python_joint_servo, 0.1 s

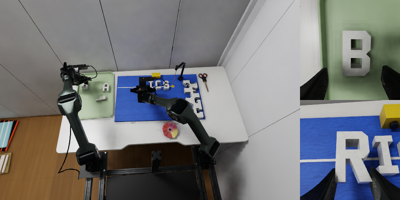R joints 47 137 -98 -57 40 91, 461 23 73, 71 0 -70, -3 -100 -3, 41. L joints 17 139 -117 -5 57 16, 526 447 65, 27 1 -96, 5 -100 0, 63. Camera -169 14 1057, 47 -3 -88, -6 -100 0
right.servo_j([0.822, 2.396, -1.708, -1.003, 0.698, 1.587])
right.gripper.move(0.041)
left.servo_j([0.304, 2.427, -2.046, -0.087, 0.999, 0.276])
left.gripper.move(0.063)

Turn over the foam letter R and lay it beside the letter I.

right.servo_j([0.828, 2.412, -1.719, -1.022, 0.718, 1.590])
right.gripper.move(0.022)
left.servo_j([0.304, 2.424, -2.044, -0.082, 0.991, 0.272])
left.gripper.move(0.064)
